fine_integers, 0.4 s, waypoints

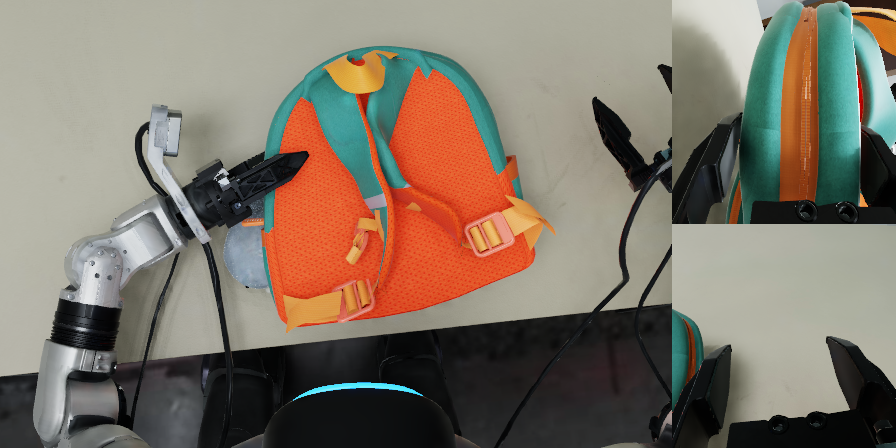R 356 -254 214, 86 45 -24, 46 -89 -1, 64. L 318 56 118, 52 -85 -1, -31 -20 93, 69. Camera 115 10 914, 17 0 -99, 1 -100 0
35578,-25439,21357,-22010,-5279,-17076,6359,31845,5581,11821,16260,1400,7136,6933

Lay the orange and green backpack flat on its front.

35591,-25454,21367,-22010,-5279,-17076,6448,34549,5107,8538,16424,3568,4948,2845
